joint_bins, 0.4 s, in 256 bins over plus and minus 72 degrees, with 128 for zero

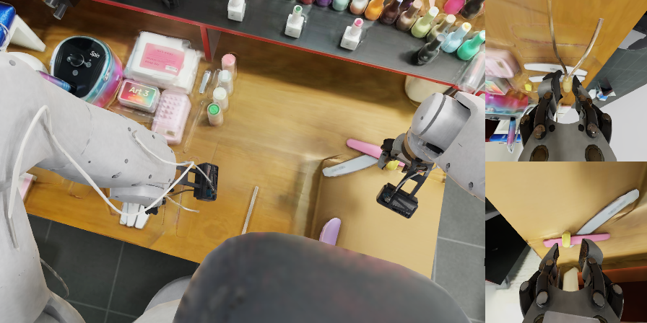R joints 34 -76 -66 -79 -100 -29 -37, 471 -198 69, -1 0 -100, 19 98 0, 39. L joints 125 79 -97 -131 -12 -3 -17, 252 252 81, -2 8 -100, -96 -28 0, 17. Camera 169 43 931, 23 8 -97, 31 -95 0

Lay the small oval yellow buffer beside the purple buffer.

122 126 127 140 127 130 123 83 131 151 103 138 159 114 125 0
